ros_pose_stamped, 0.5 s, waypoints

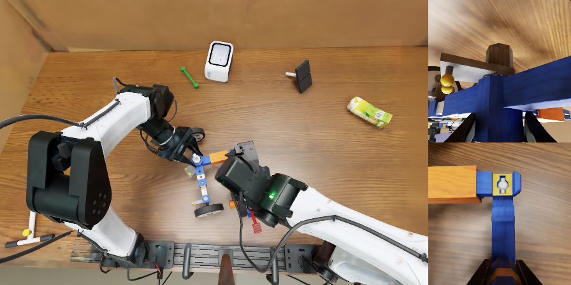R 208 -39 115, 47 13 -87, 25 -97 -1, 20. L 253 96 114, -32 -57 -76, 87 -50 1, 33. Camera 42 6 748, 38 5 -92, 2 -100 -5
right_pose: {position: {x: 0.2078, y: -0.0394, z: 0.1154}, orientation: {x: -0.959, y: -0.122, z: -0.251, w: 0.036}}
right_gripper: {position: 0.0203}
left_pose: {position: {x: 0.2526, y: 0.0963, z: 0.1136}, orientation: {x: 0.812, y: 0.469, z: -0.298, w: 0.178}}
left_gripper: {position: 0.0329}

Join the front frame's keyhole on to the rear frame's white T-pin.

right_pose: {position: {x: 0.2072, y: -0.0401, z: 0.1150}, orientation: {x: -0.960, y: -0.123, z: -0.250, w: 0.033}}
right_gripper: {position: 0.0000}
left_pose: {position: {x: 0.2525, y: 0.0961, z: 0.1078}, orientation: {x: 0.812, y: 0.465, z: -0.303, w: 0.180}}
left_gripper: {position: 0.0117}
